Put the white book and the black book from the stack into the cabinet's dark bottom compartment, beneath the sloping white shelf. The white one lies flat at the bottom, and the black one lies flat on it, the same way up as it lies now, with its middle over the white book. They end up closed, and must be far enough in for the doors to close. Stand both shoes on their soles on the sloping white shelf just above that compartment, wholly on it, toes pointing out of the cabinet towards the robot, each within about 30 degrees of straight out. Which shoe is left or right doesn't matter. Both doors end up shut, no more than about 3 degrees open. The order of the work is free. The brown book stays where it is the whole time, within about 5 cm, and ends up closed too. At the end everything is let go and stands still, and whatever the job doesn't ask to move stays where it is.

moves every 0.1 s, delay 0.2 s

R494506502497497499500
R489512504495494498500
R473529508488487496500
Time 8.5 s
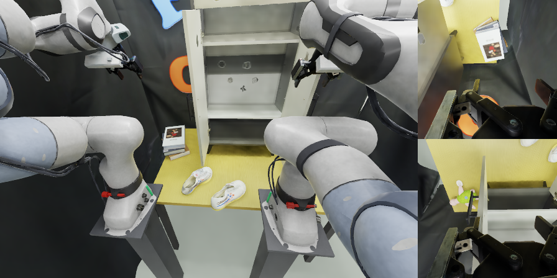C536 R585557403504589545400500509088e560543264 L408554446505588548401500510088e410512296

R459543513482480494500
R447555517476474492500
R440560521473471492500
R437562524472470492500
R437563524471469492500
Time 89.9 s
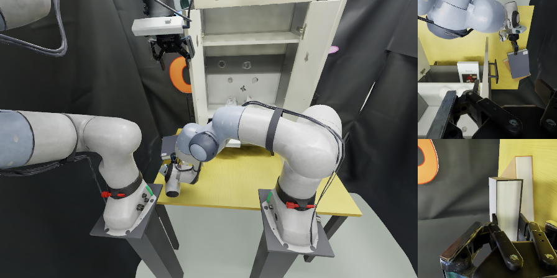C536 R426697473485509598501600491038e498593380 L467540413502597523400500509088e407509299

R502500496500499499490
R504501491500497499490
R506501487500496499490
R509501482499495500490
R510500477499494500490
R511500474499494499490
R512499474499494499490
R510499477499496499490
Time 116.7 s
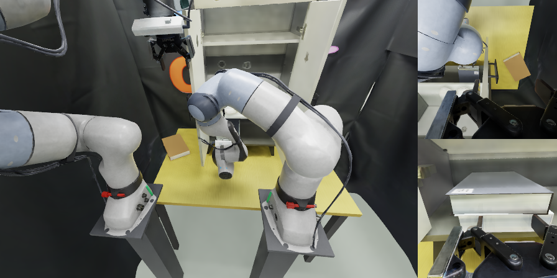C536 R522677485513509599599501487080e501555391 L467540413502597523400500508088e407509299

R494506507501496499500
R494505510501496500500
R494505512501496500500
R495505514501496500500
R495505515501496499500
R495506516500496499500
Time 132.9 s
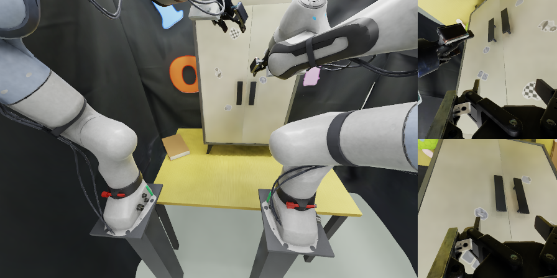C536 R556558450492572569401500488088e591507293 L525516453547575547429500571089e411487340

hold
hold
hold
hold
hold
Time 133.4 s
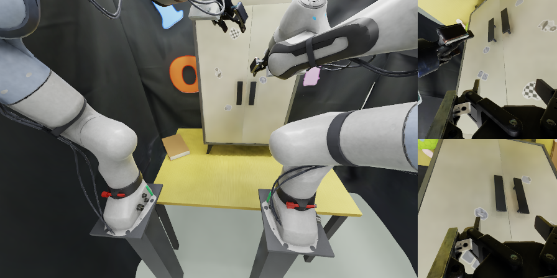C536 R556558450492572569401500488088e591507293 L525516453547575547430500571089e411487340

done
